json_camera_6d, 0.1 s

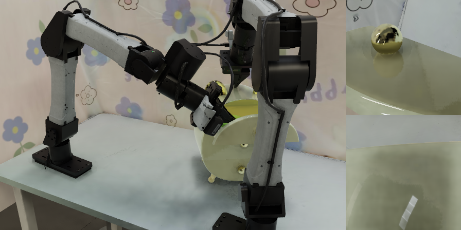R 173 -90 943, -2 66 75, 100 -1 4, 0. L 142 13 791, 86 48 18, -51 80 31, 0. Camera 549, 0 -92 -39
{"right": {"position": [0.173, -0.090, 0.943], "rotation": [-0.032, -0.753, 0.657, 0.999, -0.011, 0.036], "gripper": 0.000}, "left": {"position": [0.142, 0.013, 0.791], "rotation": [-0.002, 0.357, -0.934, -0.511, 0.802, 0.308], "gripper": 0.000}}

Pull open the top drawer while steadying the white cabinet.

{"right": {"position": [0.178, -0.081, 0.943], "rotation": [-0.026, -0.730, 0.683, 1.000, -0.012, 0.026], "gripper": 0.000}, "left": {"position": [0.138, 0.021, 0.780], "rotation": [0.005, 0.348, -0.937, -0.518, 0.803, 0.296], "gripper": 0.000}}
